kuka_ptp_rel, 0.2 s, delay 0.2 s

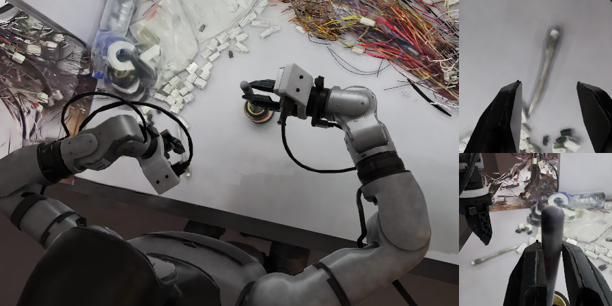R joints -60 -54 59 17 73 -9 58, 311 -20 162, 6 99 -9, 99 -6 -8, 15. L joints -81 87 -79 -40 -5 10 -74, 177 143 74, -10 -8 -99, -65 76 0, 44. Camera 173 -157 708, 5 27 -96, 19 -95 -26

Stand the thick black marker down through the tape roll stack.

R: PTP_REL {A1 2.35, A2 3.64, A3 0.25, A4 4.87, A5 -2.73, A6 -5.08, A7 1.15}
R: GRIP(0.0)
L: GRIP(43.7)
